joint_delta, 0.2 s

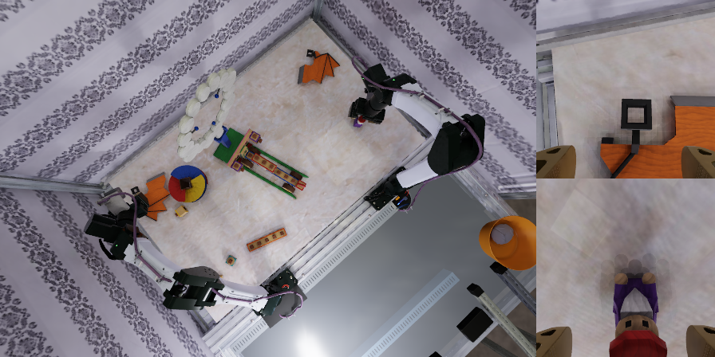R joints -19 98 66 -57 -2 36, 286 -391 56, 1 2 -100, -81 -58 -2, 62. L joints 24 140 122 -31 24 26, 601 477 91, 70 -15 -70, -22 -98 -1, 58. Camera 259 98 950, 9 -6 -99, -65 -76 -1

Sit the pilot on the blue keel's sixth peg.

R499496500476502498501 L500500500500500500501
